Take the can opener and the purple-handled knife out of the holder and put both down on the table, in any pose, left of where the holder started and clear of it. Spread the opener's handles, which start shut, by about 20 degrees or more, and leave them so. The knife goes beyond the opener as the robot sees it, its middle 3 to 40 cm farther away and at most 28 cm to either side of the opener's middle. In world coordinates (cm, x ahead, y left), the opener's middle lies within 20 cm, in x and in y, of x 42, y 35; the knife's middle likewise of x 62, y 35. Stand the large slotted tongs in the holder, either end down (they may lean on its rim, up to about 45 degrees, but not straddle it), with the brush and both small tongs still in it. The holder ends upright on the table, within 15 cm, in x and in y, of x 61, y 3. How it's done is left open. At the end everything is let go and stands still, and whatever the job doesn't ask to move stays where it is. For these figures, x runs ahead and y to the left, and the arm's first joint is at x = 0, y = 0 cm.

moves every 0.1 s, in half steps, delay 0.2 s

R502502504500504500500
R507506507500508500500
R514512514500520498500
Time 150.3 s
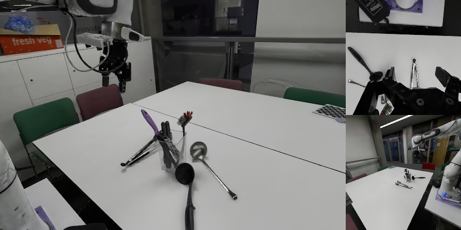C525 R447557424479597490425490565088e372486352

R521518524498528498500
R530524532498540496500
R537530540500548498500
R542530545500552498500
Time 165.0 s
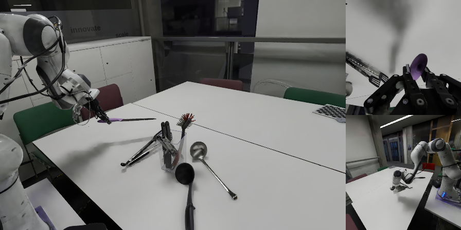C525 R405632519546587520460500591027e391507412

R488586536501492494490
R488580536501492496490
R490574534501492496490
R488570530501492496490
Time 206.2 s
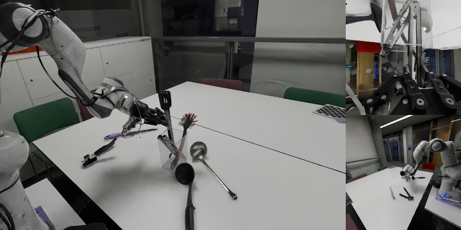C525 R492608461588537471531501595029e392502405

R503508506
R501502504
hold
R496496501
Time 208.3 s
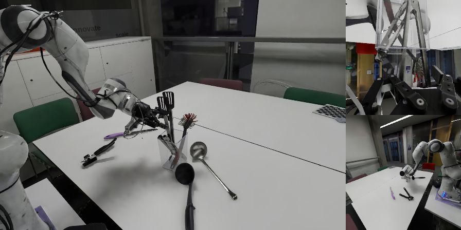C525 R494610462588537471531500595073e393503406

hold
hold
hold
hold
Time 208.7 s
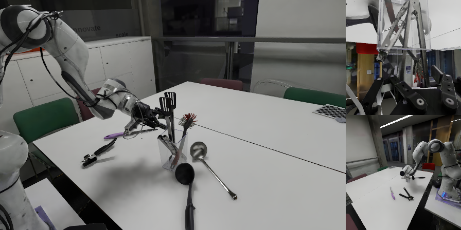C525 R493610462588537471531500595073e393502406

hold
R493498505500500500508
R487496506500500500508
R465488512500500500506
R448480517
R428468519
R414460519
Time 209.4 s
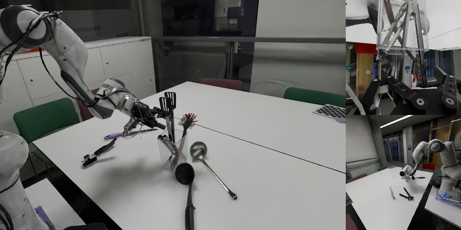C525 R491609464589537472530500595081e392502406

R419462512
R415450511501506504500
R410438509499506504500
R414430509499504506500
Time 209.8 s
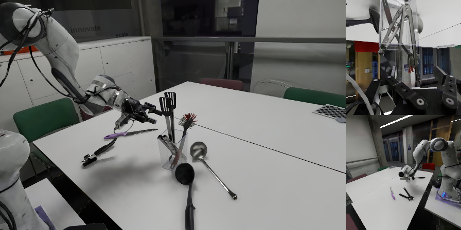C525 R479603469590535473529498596081e388500403

R420430508497504506500
R441444499497504508500
R457458493495504509500
R474480489495504509500
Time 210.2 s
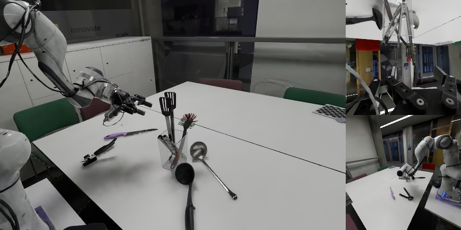C525 R468592473590535474529497596081e384496399

R484494486495506507500
R490502485495506507500
R490506487495506507500
R491506489497504506500
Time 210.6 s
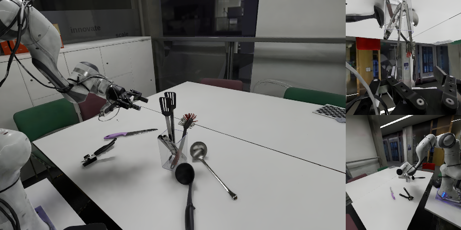C525 R466589473590535473529497596081e383495396

R491506491497504506500
R491504493497504506500
R493500495
R496498499
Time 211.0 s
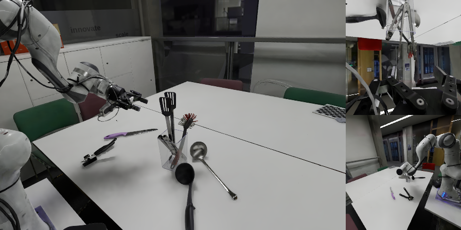C525 R465590471589536472531499595081e383495396

R500496502
R501498504
hold
hold
